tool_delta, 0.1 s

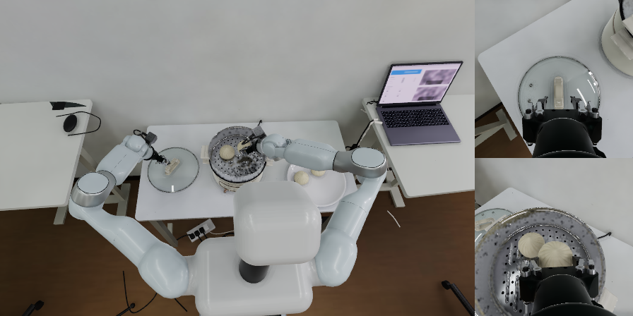R 41 1159 731, -36 81 46, 79 0 62, 70. L -375 1239 701, 18 94 29, 85 0 -52, 51. Camera 1375, 0 87 50, 100 0 0

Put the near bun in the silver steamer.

R475497531501499500496 L500500500500500500499
